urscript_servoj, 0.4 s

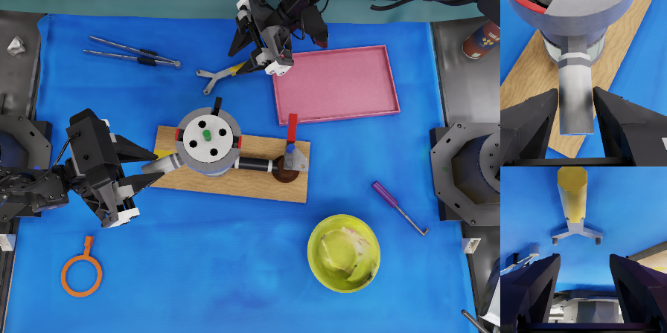R joints -37 29 6 52 46 87, 214 12 61, -24 59 -77, -93 -37 0, 37. L joints -22 -19 56 66 34 -95, -19 144 139, 28 -68 -68, -92 -38 0, 24. Camera -129 7 668, 21 -3 -98, 1 -100 3
servoj([-0.6408, 0.4994, 0.1014, 0.8998, 0.8104, 1.5261]) # right
rq_move(115) # right
servoj([-0.3873, -0.3353, 0.9706, 1.1519, 0.5964, -1.6639]) # left
rq_move(164) # left

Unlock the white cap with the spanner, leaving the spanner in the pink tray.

servoj([-0.6527, 0.5297, 0.0876, 0.9061, 0.8140, 1.5155]) # right
rq_move(111) # right
rq_move(255) # left
